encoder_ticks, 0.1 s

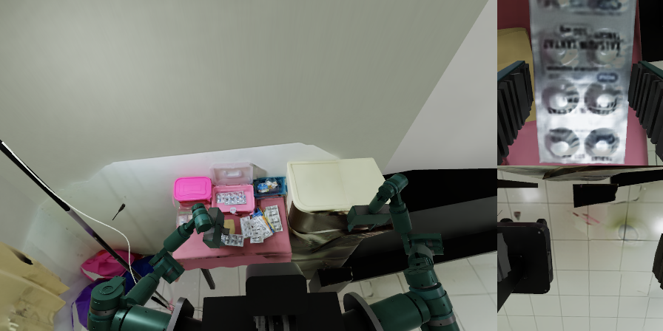R joints -64 49 101 -119 56 142 34, 377 -444 143, 2 0 -100, 1 -100 0, 80. L joints 40 88 -53 -94 -42 116 29, 384 167 75, 3 -22 -98, -99 13 -6, 55. Camera -126 46 1221, 63 -1 -77, -4 -100 -2
1317,2606,3196,697,2688,3659,2430,80,2508,3045,1447,981,1568,3368,2378,55

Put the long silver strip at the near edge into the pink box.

1317,2606,3196,697,2688,3659,2430,80,2459,3058,1448,983,1599,3377,2337,51
